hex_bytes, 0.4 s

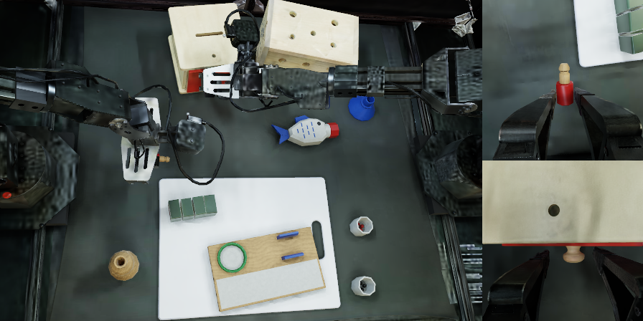R 83 799 450, -34 83 43, 94 27 22, 47. L -40 791 275, 23 97 1, -4 1 -100, 17. Camera 863, 16 93 33, 99 -17 0

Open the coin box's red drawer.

8018047FE8008008004EC97EA2369E8527F17AEF85
